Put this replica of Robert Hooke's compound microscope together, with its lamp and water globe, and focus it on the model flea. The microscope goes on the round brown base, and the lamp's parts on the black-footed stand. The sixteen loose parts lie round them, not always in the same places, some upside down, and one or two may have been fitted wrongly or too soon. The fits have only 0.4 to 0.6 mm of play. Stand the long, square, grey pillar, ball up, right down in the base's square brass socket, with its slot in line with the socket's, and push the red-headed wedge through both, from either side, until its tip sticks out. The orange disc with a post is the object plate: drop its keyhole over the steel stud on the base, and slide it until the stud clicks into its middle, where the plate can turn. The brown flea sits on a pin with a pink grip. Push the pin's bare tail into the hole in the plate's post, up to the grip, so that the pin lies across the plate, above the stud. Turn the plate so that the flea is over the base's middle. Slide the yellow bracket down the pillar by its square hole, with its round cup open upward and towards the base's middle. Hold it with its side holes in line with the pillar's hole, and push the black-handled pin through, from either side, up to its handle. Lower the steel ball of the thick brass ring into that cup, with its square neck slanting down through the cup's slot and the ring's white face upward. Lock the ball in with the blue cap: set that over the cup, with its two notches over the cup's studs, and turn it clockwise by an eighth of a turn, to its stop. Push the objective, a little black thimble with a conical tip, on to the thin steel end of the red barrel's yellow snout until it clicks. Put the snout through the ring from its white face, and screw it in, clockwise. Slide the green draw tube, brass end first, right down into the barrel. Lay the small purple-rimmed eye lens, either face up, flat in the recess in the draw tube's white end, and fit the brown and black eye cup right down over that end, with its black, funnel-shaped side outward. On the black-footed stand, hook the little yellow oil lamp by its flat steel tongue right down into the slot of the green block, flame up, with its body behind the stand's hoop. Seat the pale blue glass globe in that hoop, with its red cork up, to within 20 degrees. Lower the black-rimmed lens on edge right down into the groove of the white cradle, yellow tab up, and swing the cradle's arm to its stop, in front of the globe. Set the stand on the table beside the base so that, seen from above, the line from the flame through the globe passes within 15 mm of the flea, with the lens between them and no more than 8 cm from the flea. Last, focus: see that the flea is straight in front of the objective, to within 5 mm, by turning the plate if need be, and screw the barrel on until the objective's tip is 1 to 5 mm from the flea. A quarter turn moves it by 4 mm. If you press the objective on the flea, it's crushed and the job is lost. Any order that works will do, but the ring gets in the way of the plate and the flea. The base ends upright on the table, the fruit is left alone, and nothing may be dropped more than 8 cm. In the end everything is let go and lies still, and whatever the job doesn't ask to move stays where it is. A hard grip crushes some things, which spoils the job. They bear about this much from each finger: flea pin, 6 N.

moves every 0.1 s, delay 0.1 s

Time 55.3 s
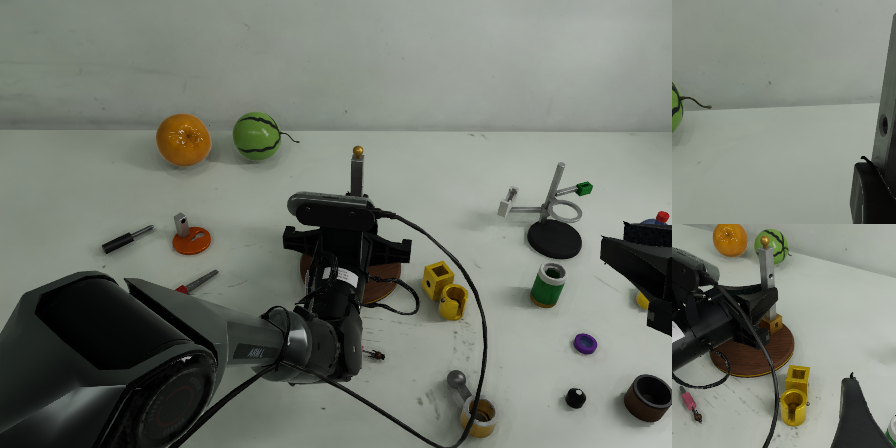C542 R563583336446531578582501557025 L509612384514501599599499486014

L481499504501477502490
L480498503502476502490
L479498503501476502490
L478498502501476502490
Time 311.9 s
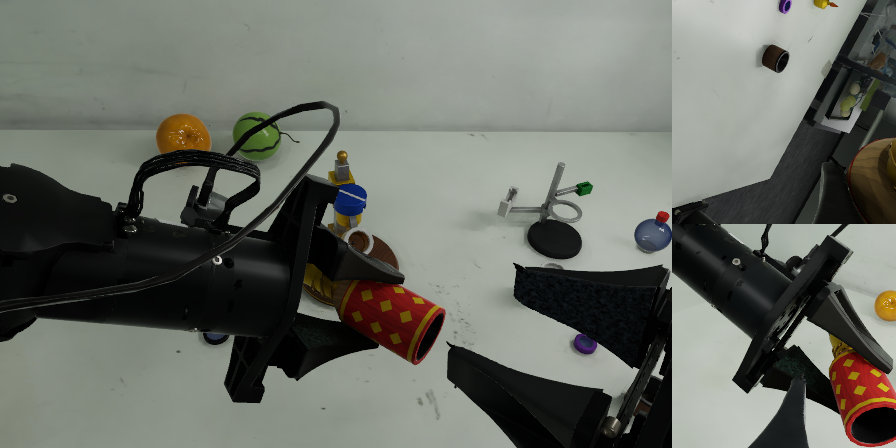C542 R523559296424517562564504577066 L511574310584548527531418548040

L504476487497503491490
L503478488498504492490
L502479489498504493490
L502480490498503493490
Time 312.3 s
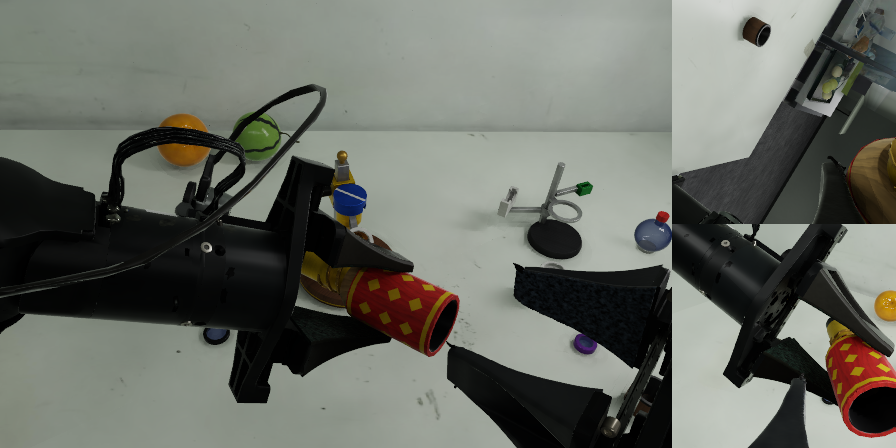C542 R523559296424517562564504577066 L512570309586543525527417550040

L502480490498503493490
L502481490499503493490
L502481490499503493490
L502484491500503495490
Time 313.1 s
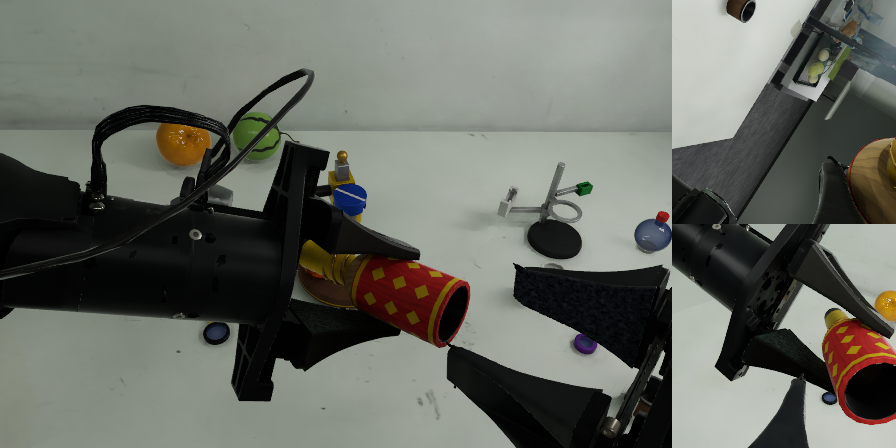C542 R523559296424517562564504577066 L513566307589539523522417552040

L500490494501502497490
L500491495501502498490
L500494497
L500497498
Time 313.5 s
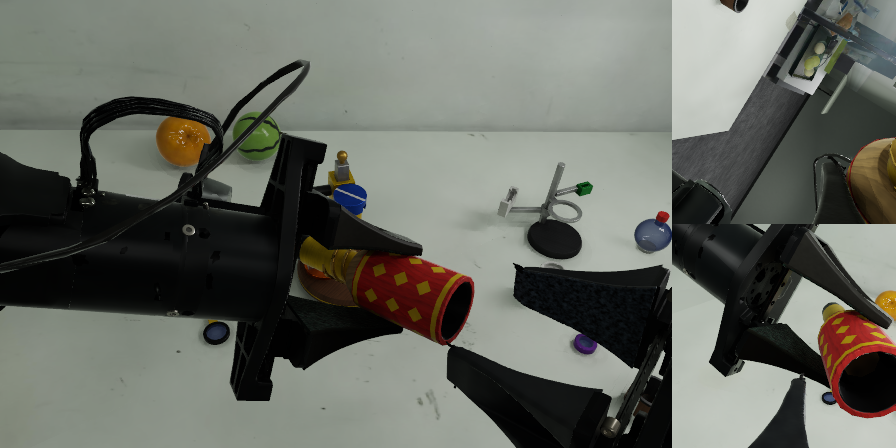C542 R523559296424517562564504577066 L513564306590537522521417551040

L500500500
hold
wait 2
R498501502
R496502503
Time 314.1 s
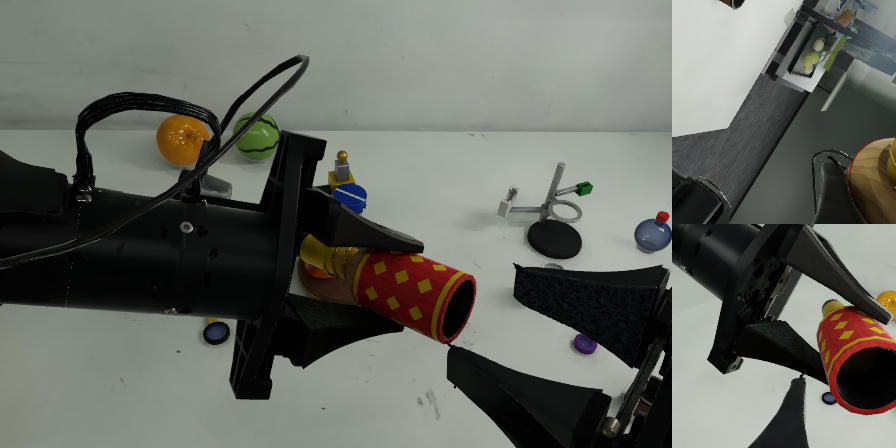C542 R523559296424517562564504577066 L513563305591536522521417551040

R491502507
R487502511500499500500
R485501512
R486499511
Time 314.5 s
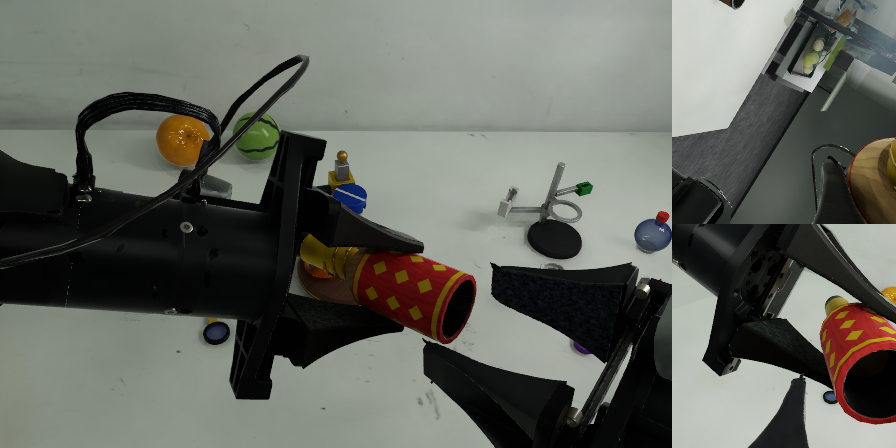C542 R519561298423518561563505577066 L513563305591536522521417551040

R489498510
R491498509
R494497508
R495498508
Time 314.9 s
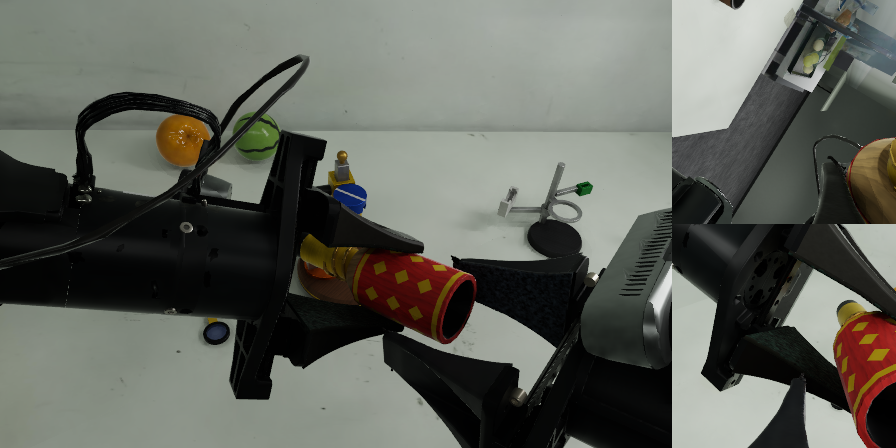C542 R515562301423519561562505578066 L513563305591536522521417551040

R495497507
R495497508
R496497507
R498497505
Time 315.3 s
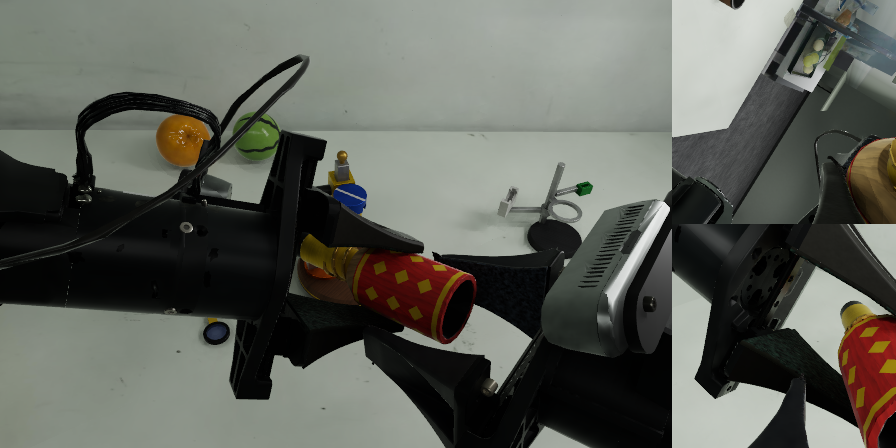C542 R513563302423519560562504578066 L513563305591536522521417551040

R500496504
R501496503
R501496503
R501497503
R501497502
R501497502
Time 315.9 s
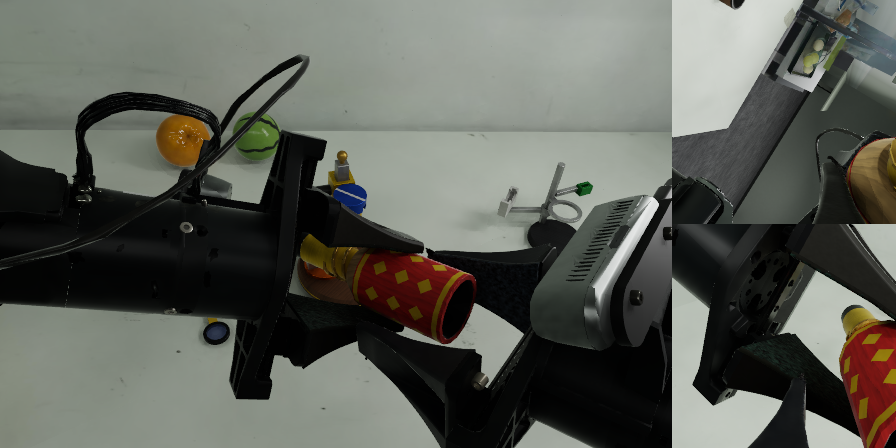C542 R512563303423519561562504578066 L513563305591536522521417551040

R501498502
R501499501
hold
hold
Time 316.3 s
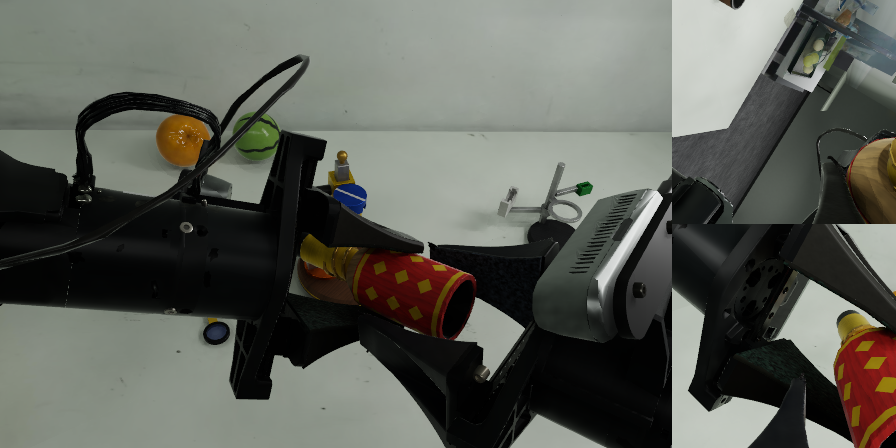C542 R513562304423518561563504578066 L513563305591536522521417551040

hold
R500500500500500500460
R500500500500500500460
R500500500500500500460
R500500499500499500461
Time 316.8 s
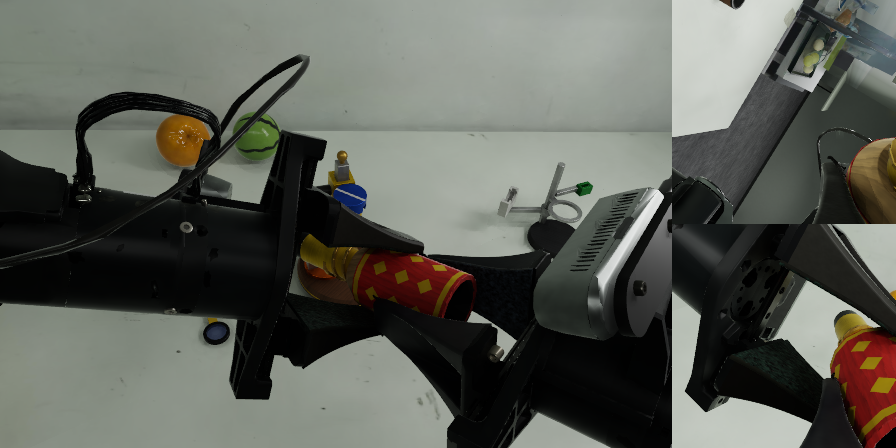C542 R513562304423518561563504578040 L513563305591536522521417551040

R499500499500499500460
R500500499500500500460
hold
hold
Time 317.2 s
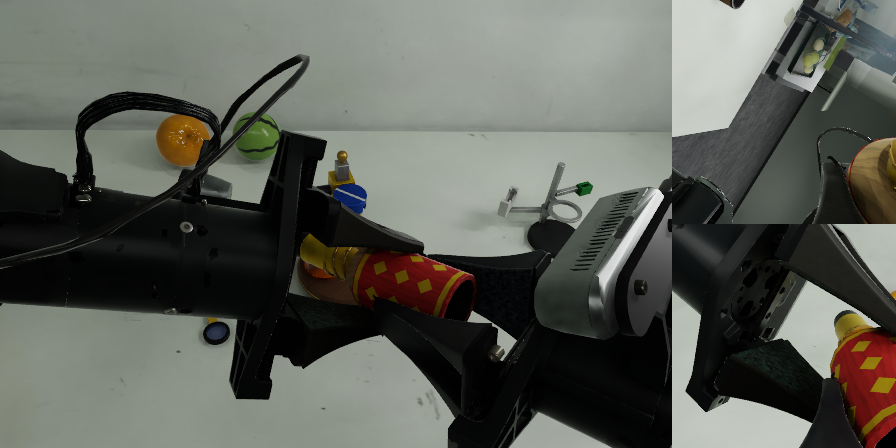C542 R513562304423518561563504578040 L513563305591536522521416550040

hold
hold
L500501500499500500514
L500501500499500500513
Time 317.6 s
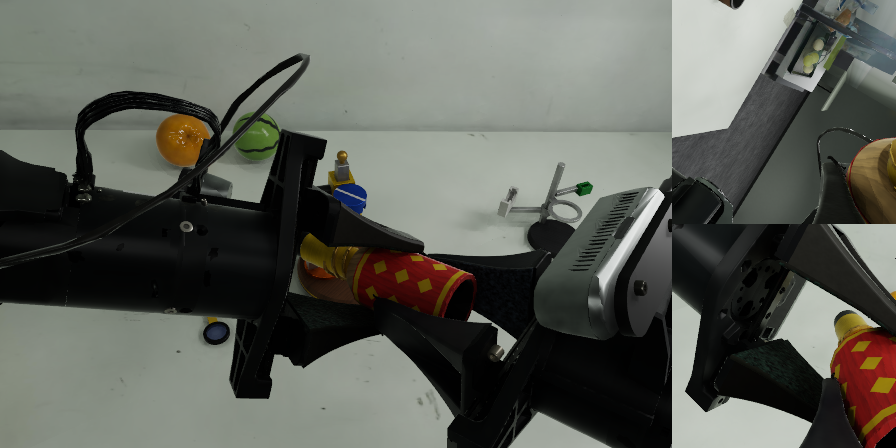C542 R513562304423518561563504578040 L513563305591536522521416550040

L500500500499500500512
L499501500
L492498498
L486496497
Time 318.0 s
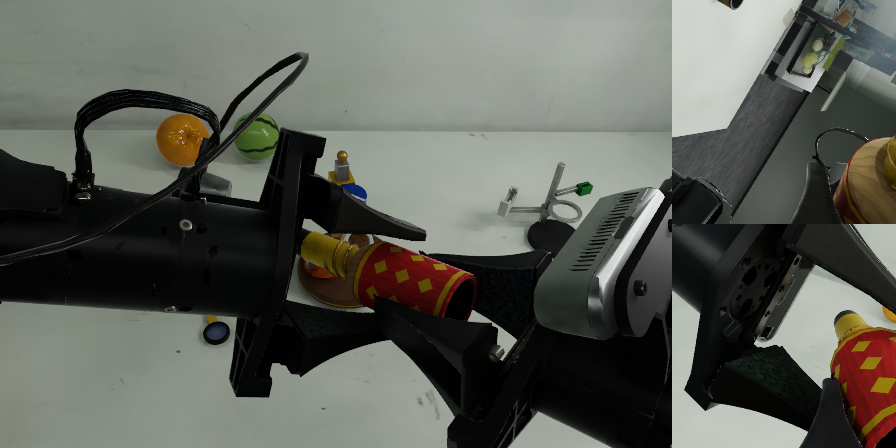C542 R513562304423518562563504577040 L513563306590536522521417551052

L488496495
L488495492
L488495491
L488496491
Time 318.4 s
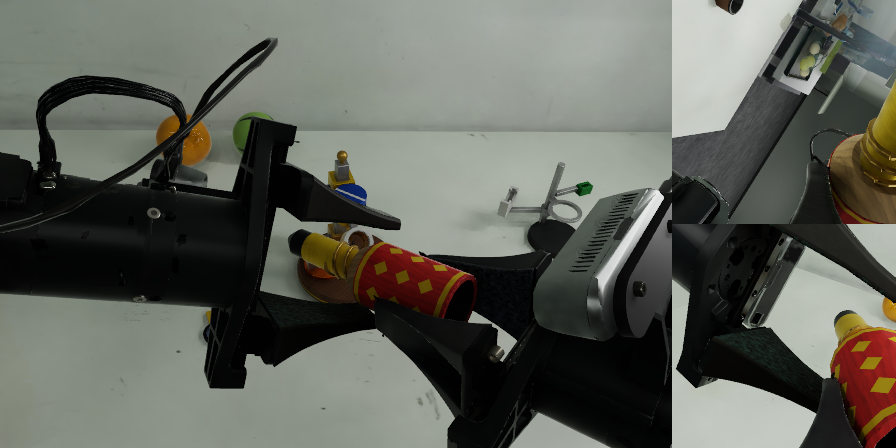C542 R513562304423518562563504577040 L509561306590536523520417551052

L489497491
L490498491
L491499491
L491500491
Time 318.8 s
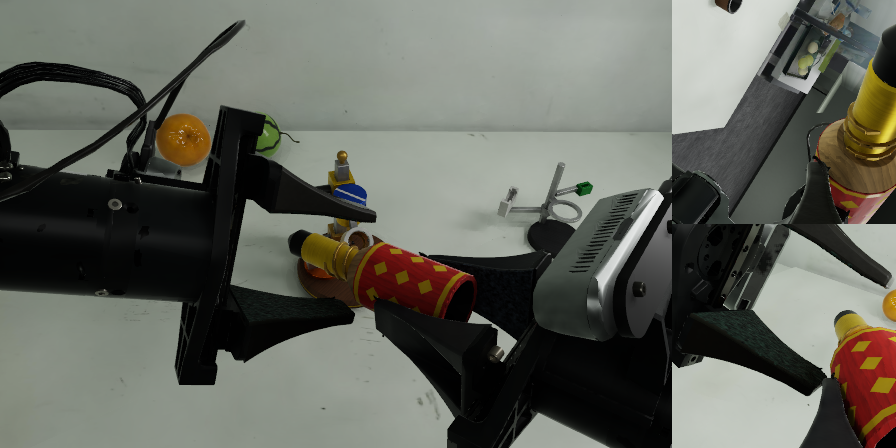C542 R513562304423518562563504577040 L505560305590536523520416551052

L492500491
L494500492
L497501493
L498502494
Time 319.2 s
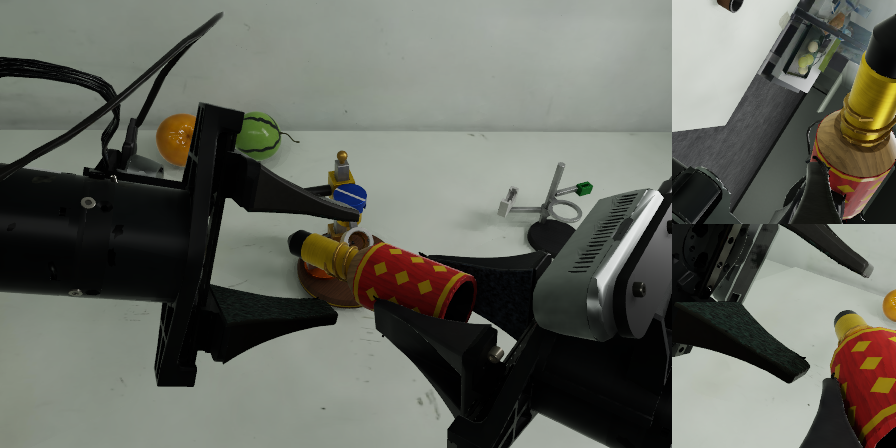C542 R513562304423518562563504577040 L503559305590536523520416551052

L499502494
L499502494
L499502494
L500502495
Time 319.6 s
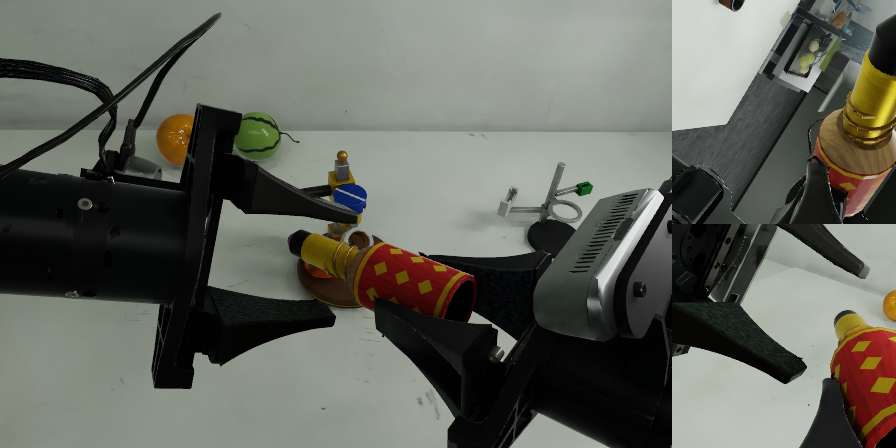C542 R513562304423518562563504577040 L503559304591536522521417551052

L500501497
hold
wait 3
R501502502503499495490
R502505504507499490490
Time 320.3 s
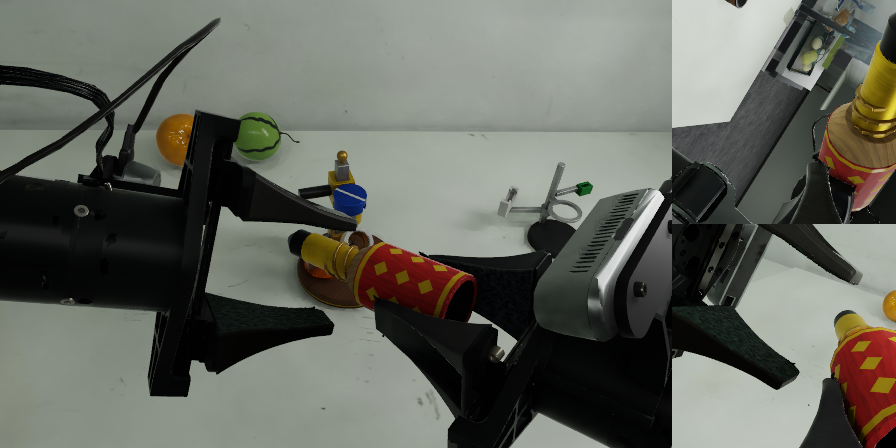C542 R513562304423519561563503578040 L503559303591536522521417551052

R503507505510498485490
R503506508513498482490
R504506510514498480490
R504506510515497479490
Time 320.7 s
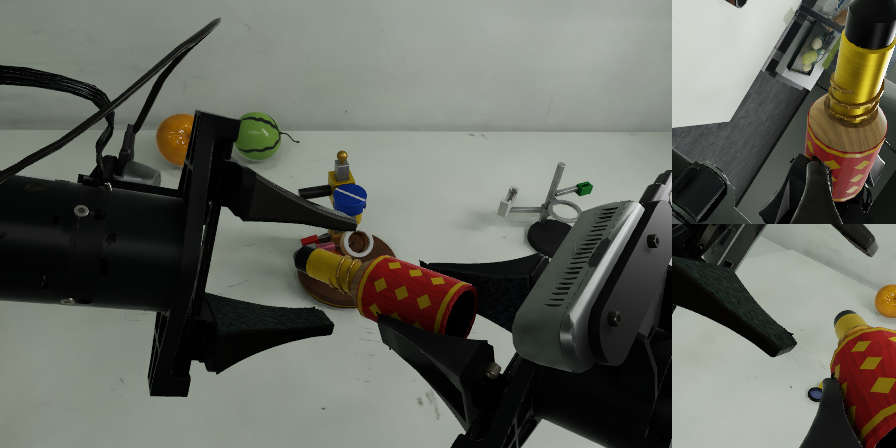C542 R514565304425524561560488579040 L503559303591536522521417551052

R504508511515497478490
R504509511514496478490
R505509511514496478490
R506509511513496478490
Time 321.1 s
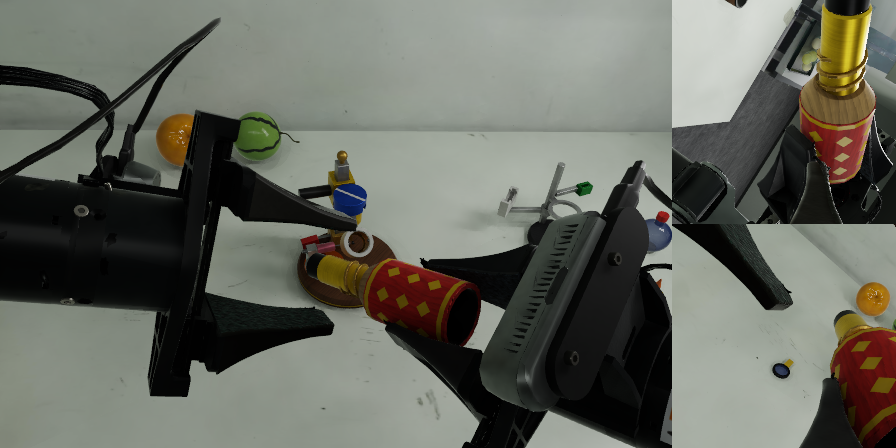C542 R515568306428532562549460577040 L503559303591536522521417551052

R507509512513496478490
R507509512513495478490
R508509512512494478490
R508508512512494477490
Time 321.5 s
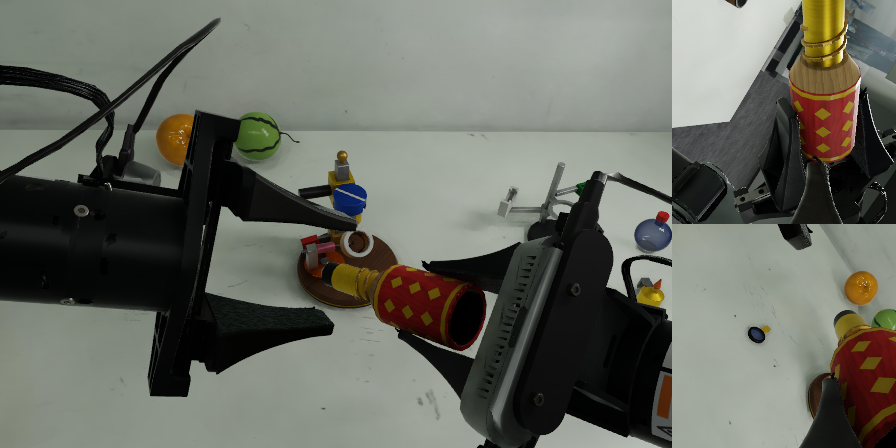C542 R517570308433538563536442573040 L503559303591536522521417551052

R509508512511493477490
R510508511509493478490
R510509511509493479490
R510509510509493479490
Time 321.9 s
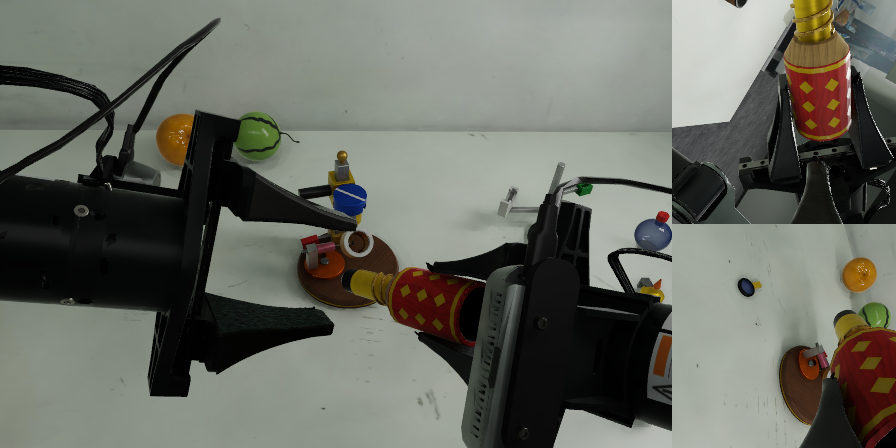C542 R520573311438546564513427567040 L503559303591536522521417551052

R510508510509493479490
R511508511509494479490
R512508511509493478490
R512508511509493478490
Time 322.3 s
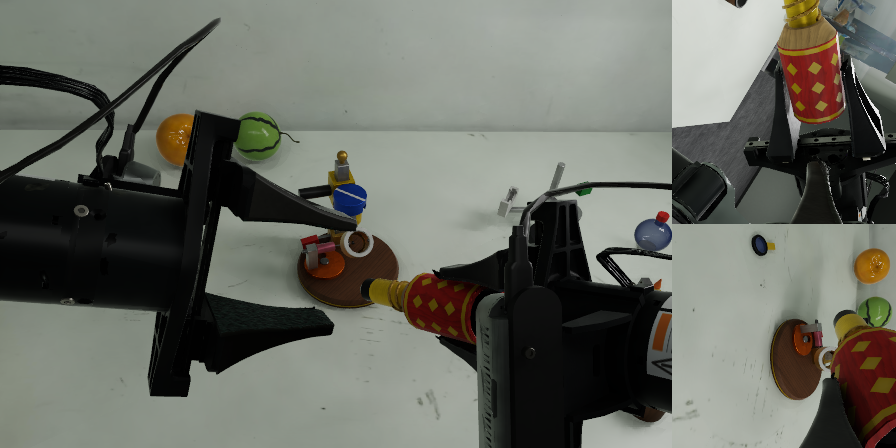C542 R523576312444553563491420560040 L503559303591536522521417551052

R513507511509492477490
R514507511508492477490
R515507511508492477490
R515507510507492477490
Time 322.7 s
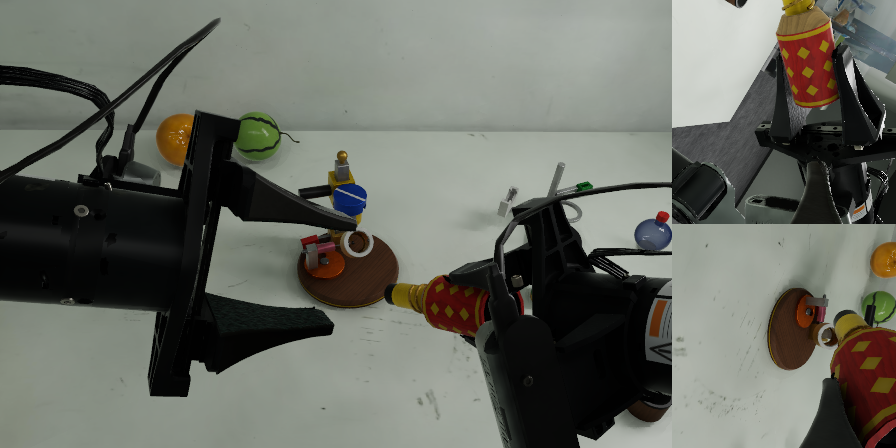C542 R527578314451560563467420550040 L503559303591536522521417551052

R515507511507491477490
R515507512507491477490
R507506519506491477490
R499505525506491477490
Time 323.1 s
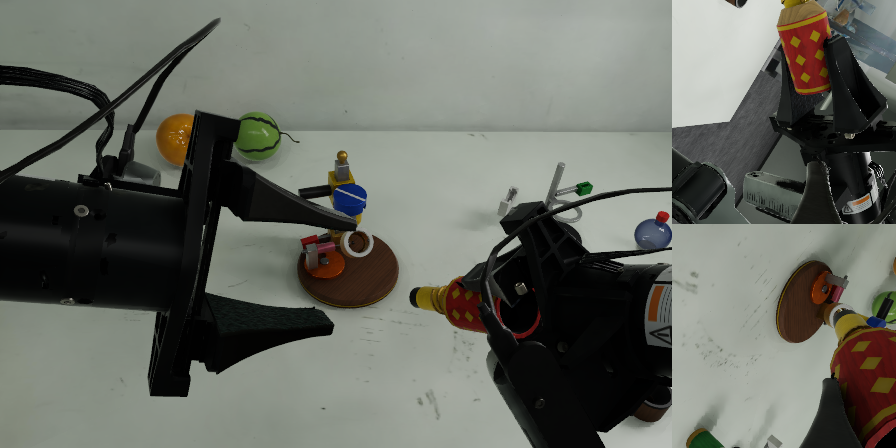C542 R530580317459566563443427539040 L503559303591536522521417551052

R490506533505492478490
R483507537505492479490
R484507532504494483490
R482509532504494484490
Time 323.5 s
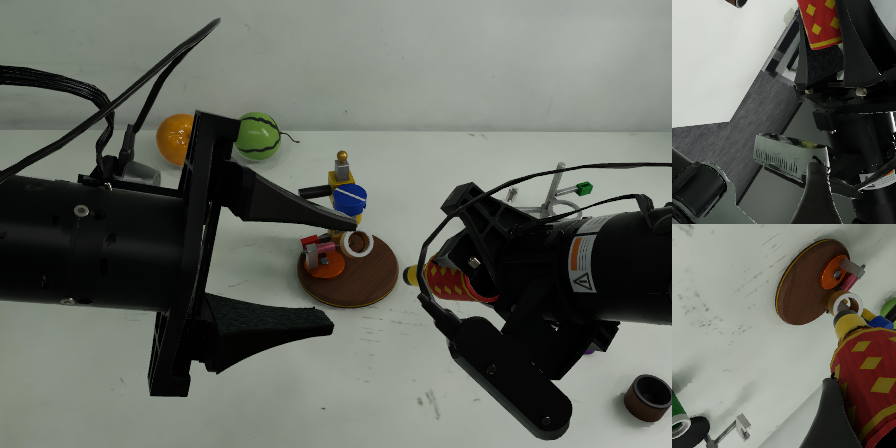C542 R527582326468571563426440529040 L503559303591536522521417551052

R481511533504494483490
R483511531504494485490
R485512528504495486490
R487512525503495487490
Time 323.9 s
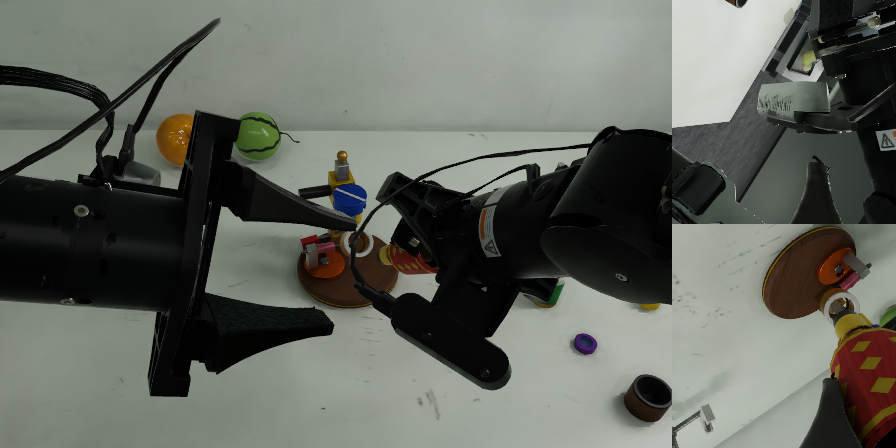C542 R521585336475572564415451522040 L503559303591536522521417551052

R488511522503496488490
R490510519503497490490
R494508514502498492490
R496507512502498494490
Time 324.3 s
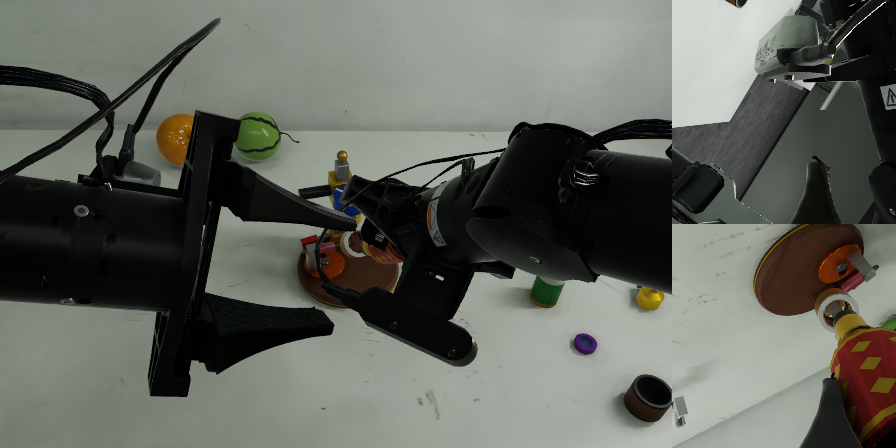C542 R516589342479573565410460516040 L503559303591536522521417551052

R498506511501499495490
R498506510501499496490
R499506510501499496490
R499506510501500496490
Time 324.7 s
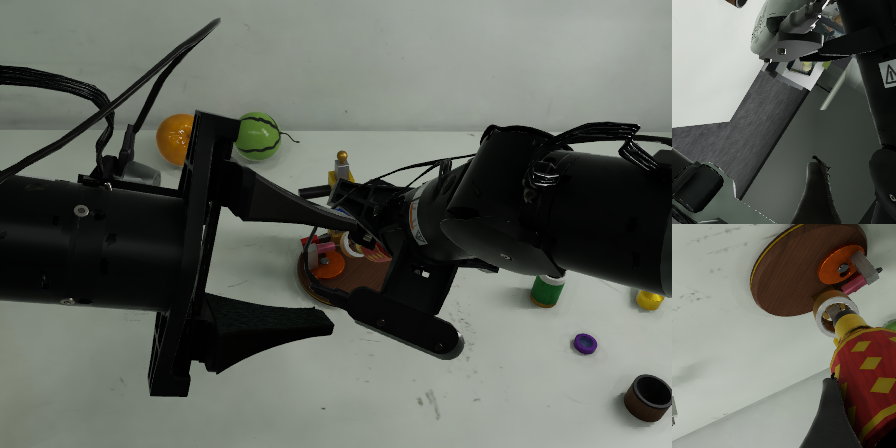C542 R515591345481573565408463515040 L503559303591536522521417551052

R499505511502500496490
R500504509501500497490
R502502507
R502501505
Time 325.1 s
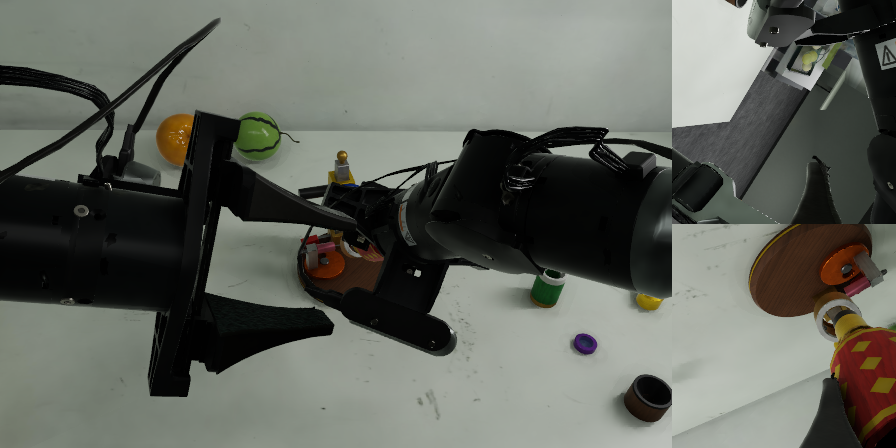C542 R514592346482573565407465514040 L503559303591536522521417551052

R502500504
R502501503
R502501503
R502501503
R502501502
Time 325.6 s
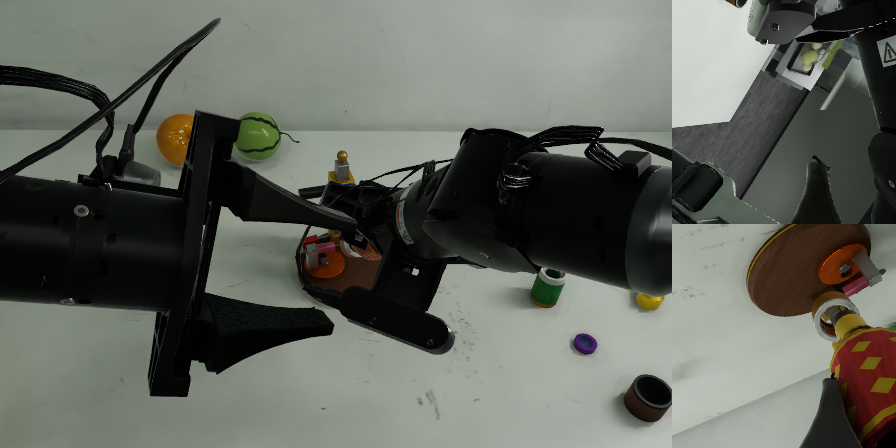C542 R513592347482573566407465514040 L503559303591536522521417551052

R502500502
R502500501
R502500501
hold
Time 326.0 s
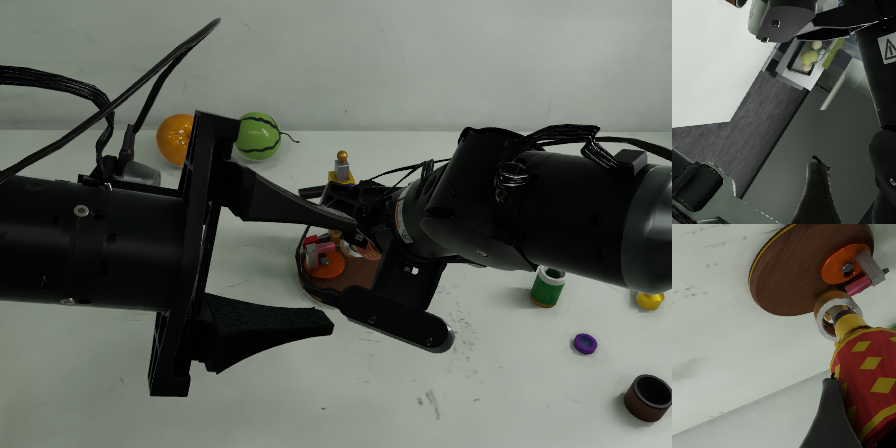C542 R514593347483574566407466514040 L503559303591536522521417551052

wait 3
R501500501 L499507507505502502500
L498513513510505503500
R500501502 L497521521516507505500
R499501502501500500490 L498525525518509505500
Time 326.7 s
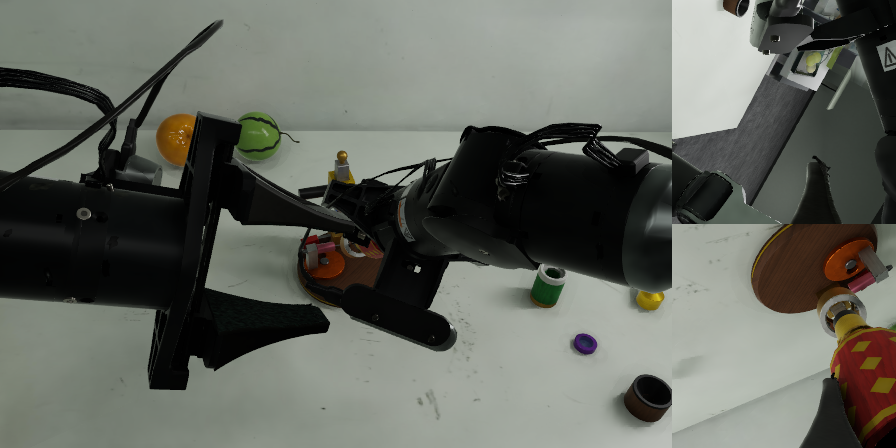C542 R514592348483573566407466514040 L502561305590537522525414544052

L498527527519510505500
L498527527520510505500
L497526528521510505500
R498500500 L498524529521510505500
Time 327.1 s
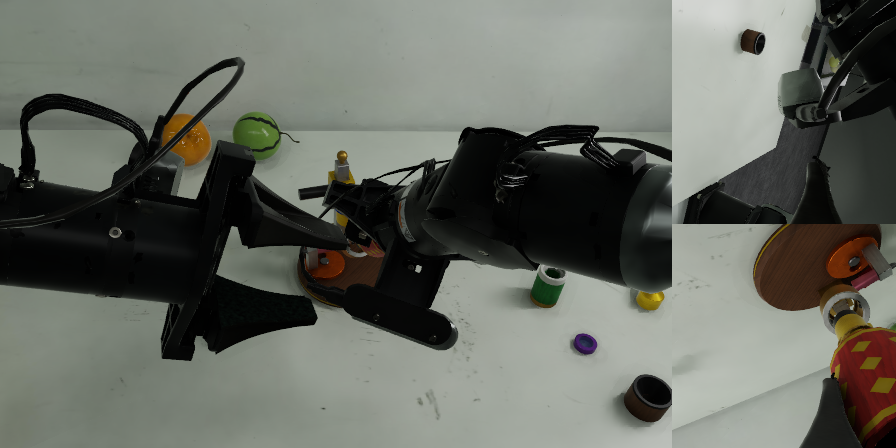C542 R515593348484573566407467514040 L501571313590539520535409523052

R498500500 L498523530521510505500
L498522529521510504500
L497523529522510504500
L497523529522510504500
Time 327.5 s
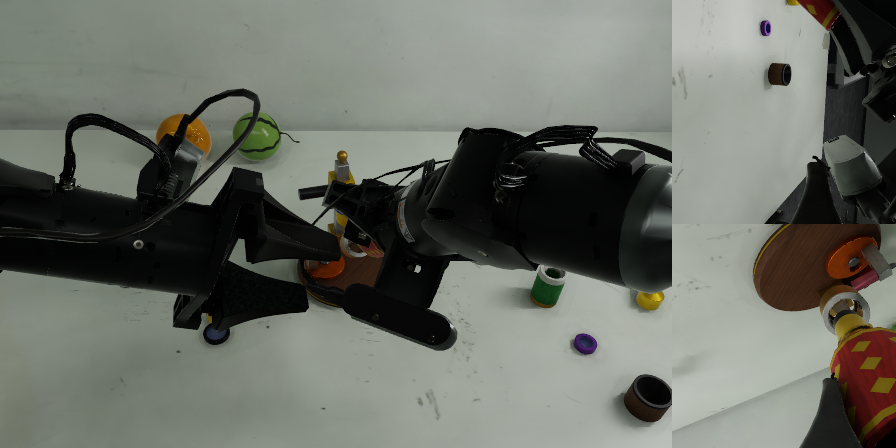C542 R514593348484573566407466514040 L500580322589541519542409498052

L498523529522510504500
L498523529521510505500
L498523529521510505500
L497523529521510505500
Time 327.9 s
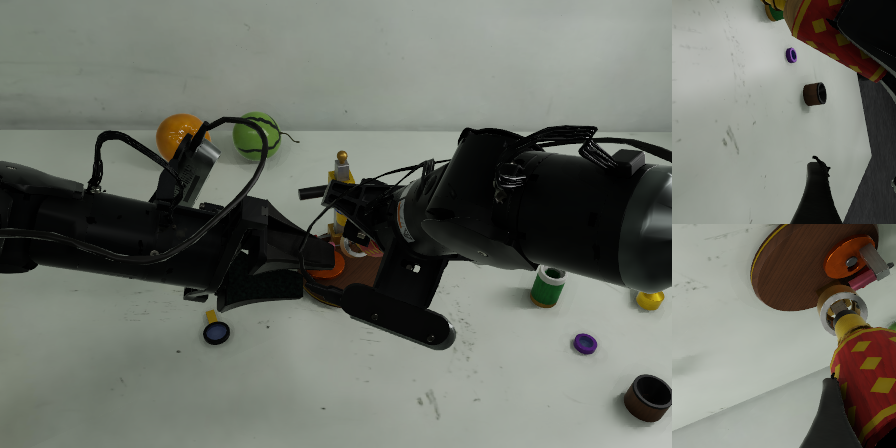C542 R514593348483573566407466514040 L499588331588543519547416473052

L497524529521510505500
L497524529521509504500
L497524529521509504500
L496524530521509504500
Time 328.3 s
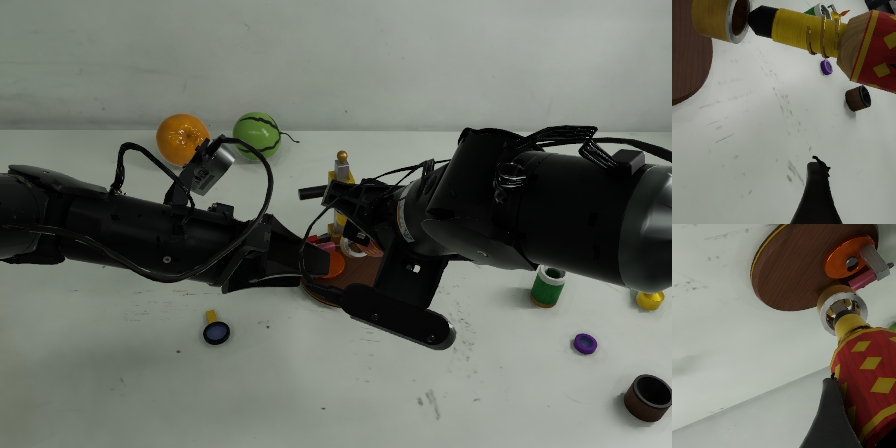C542 R514593348483573566407466514040 L497597340588544518547428450052

L496524530521509505500
L496523529521509505500
L498516521515506503500
L498515519513505503500
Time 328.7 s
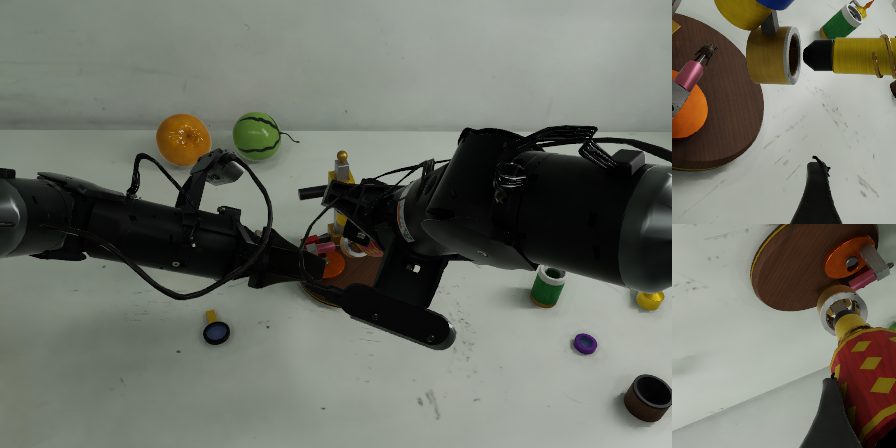C542 R514593348483573566407466514040 L496605348587545519544443431052

L498514518512505503500
L497514519511504503500
L497512516509503502500
L497511514508503502500
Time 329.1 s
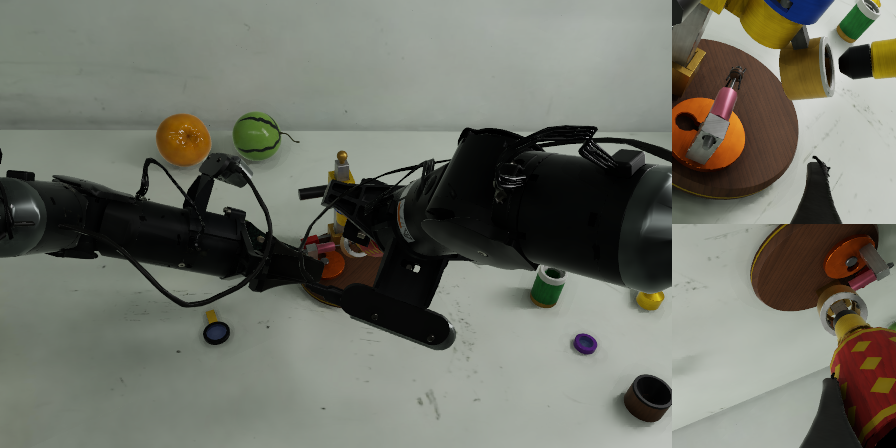C542 R514593348483573566407466514040 L496609353587546519541455421052

L497509512507502502500
L497508511506502502500
L497508510506502502500
L497509510506502502500
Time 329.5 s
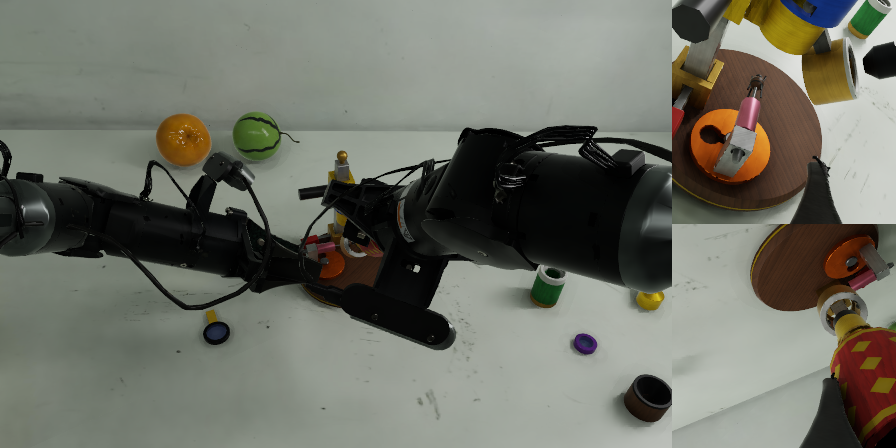C542 R514593348483573566407466514040 L496611355587546520540460417052

L498510510506502502500
L498508507504501501500
L498505506
L498503504
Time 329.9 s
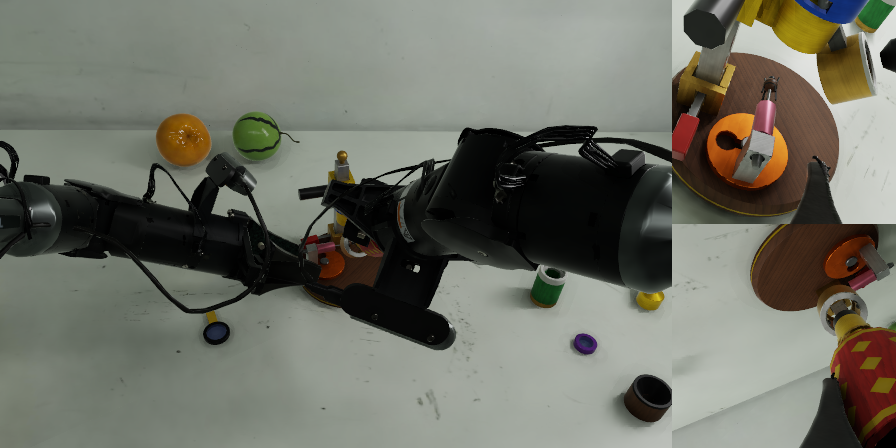C542 R514593348483573566407466514040 L495613357587546520538465414052

L498502504
L498502504
L498502504
L499502504
L499501503
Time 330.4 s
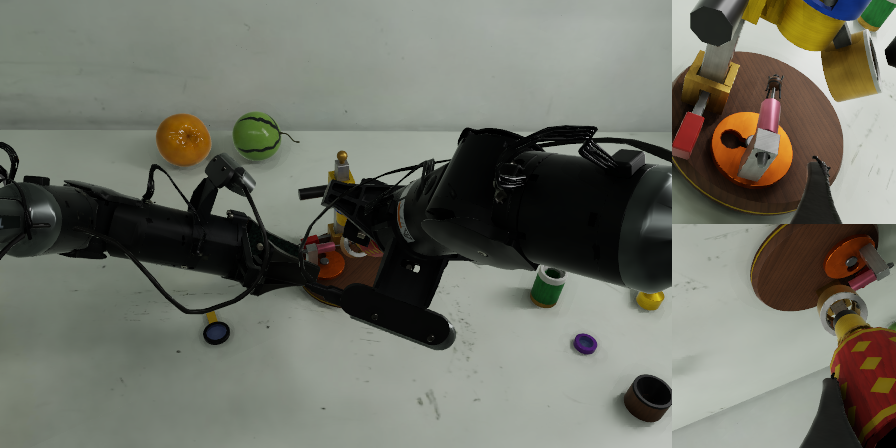C542 R514593348483573566407466514040 L495614357587546520538465414052

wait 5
R500501500
R500502501
R500502501
R500503502
R499503502
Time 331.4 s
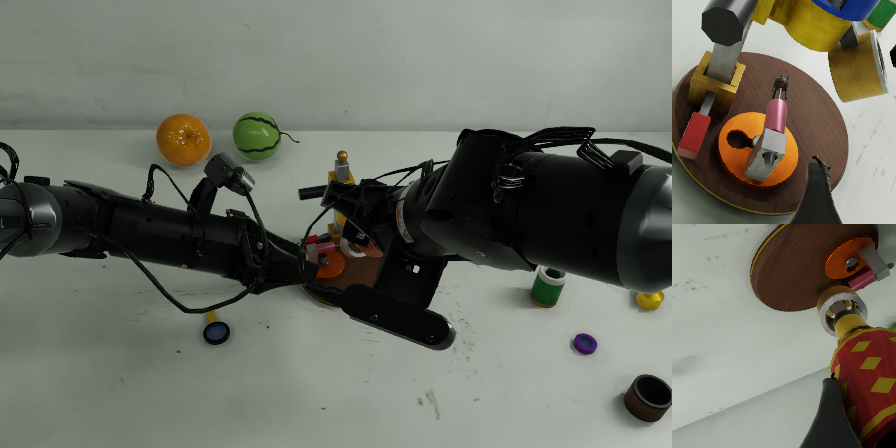C542 R514593348483573566407466513040 L495614358586546520539466414052

R499505505
R499507507
R498508510
R498508512
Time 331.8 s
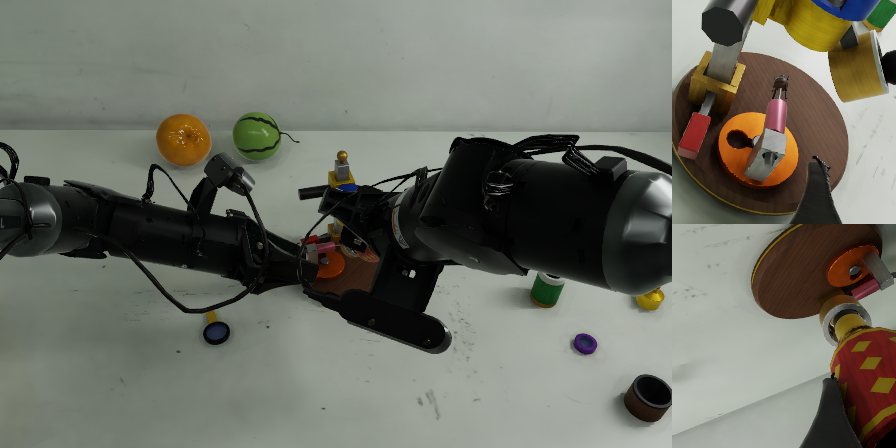C542 R513595349483573566407467513040 L495614358586546520539466414052

R499505510
R499506509
R499505508
R499505509
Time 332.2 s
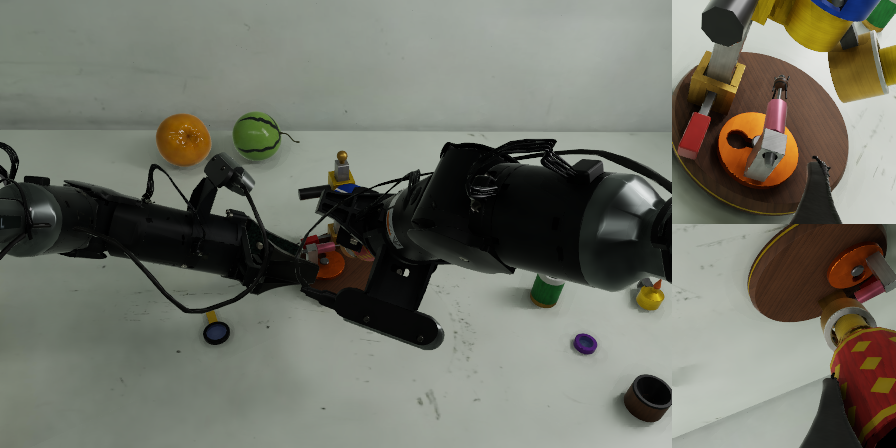C542 R513598352483573566407467513040 L495614358586546520539466414052

R500505507
R499504506
R499504506
R499506508
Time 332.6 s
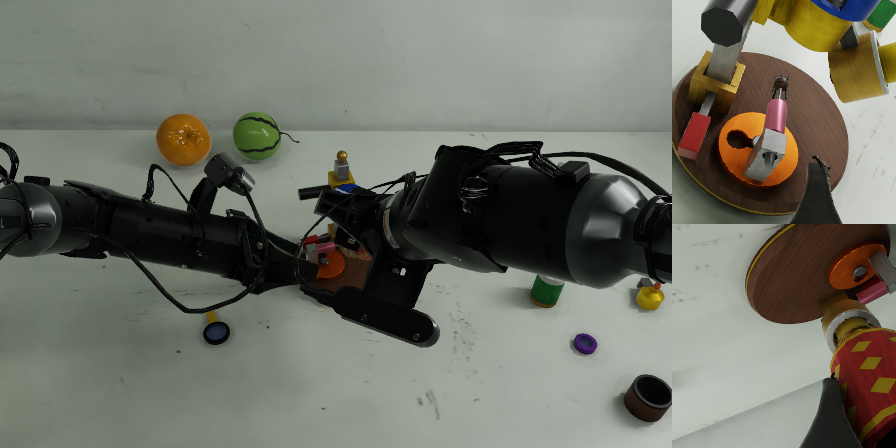C542 R512600354483573566407467513040 L495614358586546520539466414052

R499505507
R500503505
R500501503
hold
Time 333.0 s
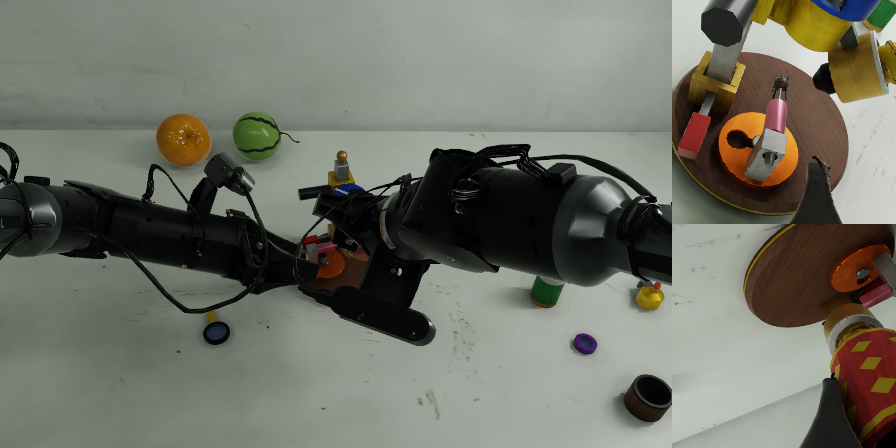C542 R512601355483573566407467513040 L495614358586546520539466414052

hold
hold
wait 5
R500499499499504505490
R499499498498509508490
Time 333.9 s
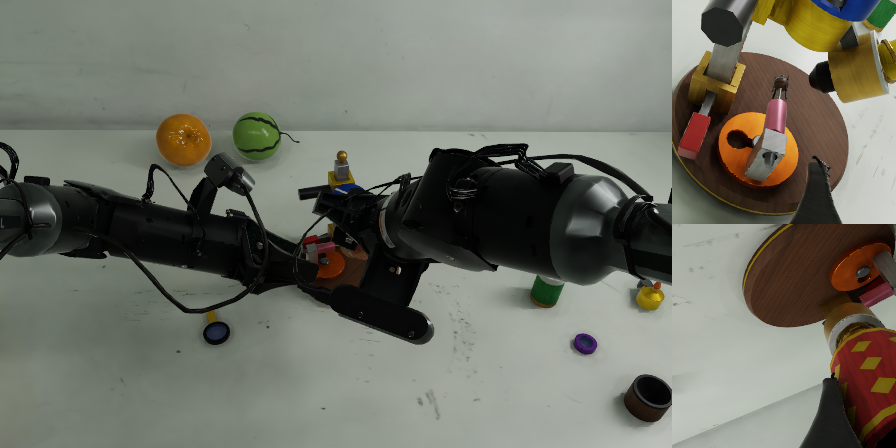C542 R512601356483573566407466514041 L495614358586546520539466414052

R499500498496513513490
R500500499496515515490
R500500499496516515490
R500500498495517516490
